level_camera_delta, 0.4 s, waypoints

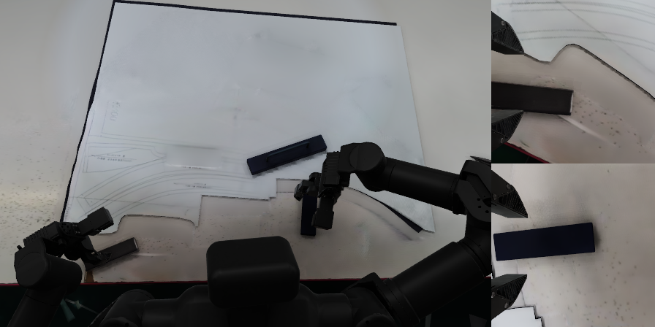R 205 1192 359, -6 100 2, -98 -6 21, 70. L -388 1190 225, 20 97 14, 49 3 -87, 70. Camera 1257, 1 93 37, 100 -1 0

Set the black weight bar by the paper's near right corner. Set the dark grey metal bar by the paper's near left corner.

R505503482498488493505 L516505482496513502504
